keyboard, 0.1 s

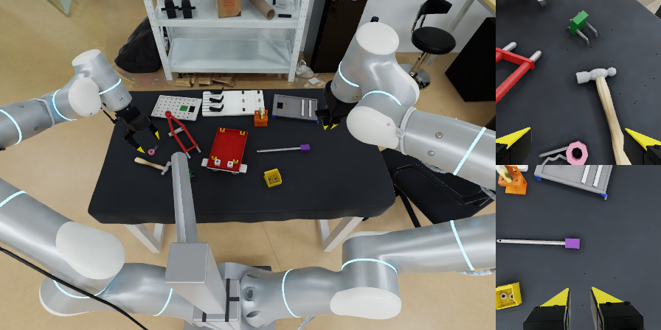R 292 713 630, -3 99 17, 98 0 18, 17. L -393 888 679, 32 92 -22, -54 -1 -84, 79. Camera 965, 1 84 55, 100 -2 0

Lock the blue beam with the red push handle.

R> x1 L> d12 r1 w10 e2
